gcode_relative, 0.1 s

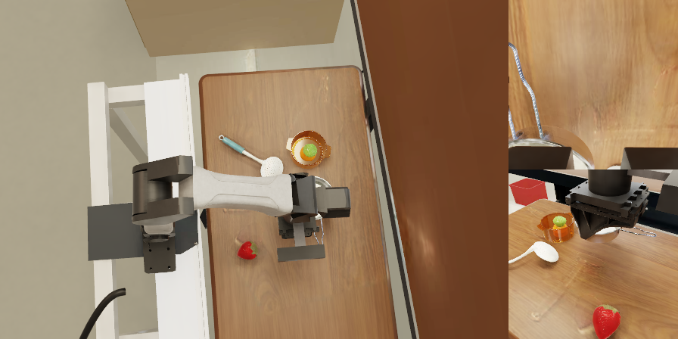R 298 32 78, 2 0 -100, -100 0 -2, 5. Camera 200 -189 1298, 2 23 -97, 100 -8 0

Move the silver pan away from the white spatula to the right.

G91 G1 X-0.3 Y1.4 Z-11.5 A-0.1 B0.5 C-0.9 S0.0
